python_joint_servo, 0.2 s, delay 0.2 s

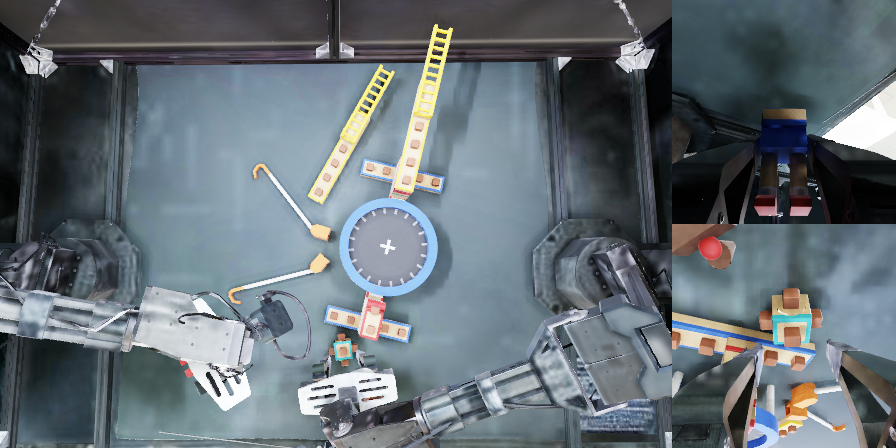R joints 25 30 -12 -16 76 -68, -148 -14 63, 26 4 -96, -13 99 1, 44. L joints -12 3 15 -18 92 -39, -130 209 158, -23 39 -89, -87 -49 1, 30. Camera 0 -7 853, 11 1 -99, 0 -100 -1
right.servo_j([0.431, 0.524, -0.214, -0.278, 1.318, -1.179])
right.gripper.move(0.044)
left.servo_j([-0.205, 0.051, 0.265, -0.320, 1.602, -0.689])
left.gripper.move(0.030)

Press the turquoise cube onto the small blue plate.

right.servo_j([0.422, 0.549, -0.208, -0.279, 1.308, -1.173])
right.gripper.move(0.045)
left.servo_j([-0.201, 0.074, 0.271, -0.318, 1.603, -0.695])
left.gripper.move(0.000)
